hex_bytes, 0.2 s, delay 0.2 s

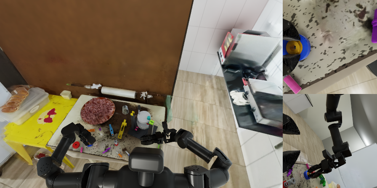R 21 975 430, -98 1 -17, -15 45 88, 32. L -445 1176 500, 0 100 0, -60 0 -80, 27. Camera 1207, 1 73 68, 100 -2 0

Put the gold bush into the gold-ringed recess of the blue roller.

800800800800800800B1280980280B800800800FFF
